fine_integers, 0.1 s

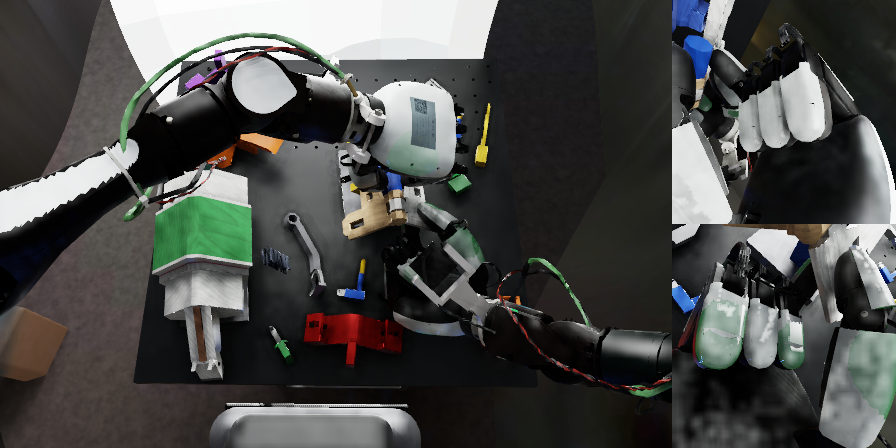R 421 -79 84, 100 1 -9, 8 -64 76, 9, tips 41 88 66, 43 57 73, 23 76 1, 39 72 -12, 53 71 -25. L 449 -49 112, -36 -3 -93, 11 -99 -1, 14, tips 34 -92 74, 36 -56 80, 15 -76 10, 30 -76 -4, 44 -76 -15. Camera 144 0 700, 39 3 -92, 2 -100 -3
42066,-7902,8420,17909,8442,16338,908,4064,8766,6556,4300,5659,7318,2309,7576,54,3879,7227,-1176,5324,7108,-2494,44913,-4886,11235,30702,1701,-5765,1426,3396,-9240,7365,3593,-5597,8013,1482,-7639,989,3049,-7626,-384,4389,-7637,-1476

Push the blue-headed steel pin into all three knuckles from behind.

42066,-7902,8420,17902,8526,16262,2071,4064,8928,6605,4301,5650,7322,2308,7576,54,3879,7227,-1177,5324,7108,-2494,44854,-5007,11232,30725,1557,-5784,2714,3390,-9400,7412,3600,-5461,8070,1482,-7639,989,3049,-7626,-384,4389,-7637,-1476
